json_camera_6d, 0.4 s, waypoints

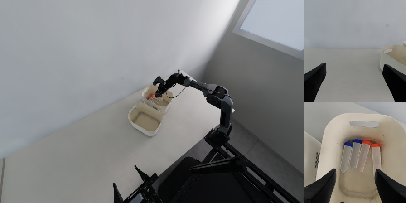R 48 -67 853, -45 37 81, 50 -65 57, 66. L -111 330 461, -61 -58 54, 80 -47 39, 99. Camera 840, 0 -58 -82
{"right": {"position": [0.048, -0.067, 0.853], "rotation": [-0.741, -0.664, -0.102, 0.502, -0.648, 0.573], "gripper": 0.066}, "left": {"position": [-0.111, 0.330, 0.461], "rotation": [-0.028, -0.667, -0.745, 0.795, -0.466, 0.388], "gripper": 0.099}}

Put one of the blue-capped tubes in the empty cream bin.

{"right": {"position": [-0.003, -0.009, 0.955], "rotation": [-0.576, -0.806, 0.134, 0.619, -0.323, 0.716], "gripper": 0.031}, "left": {"position": [-0.111, 0.330, 0.461], "rotation": [-0.028, -0.667, -0.745, 0.795, -0.466, 0.388], "gripper": 0.099}}
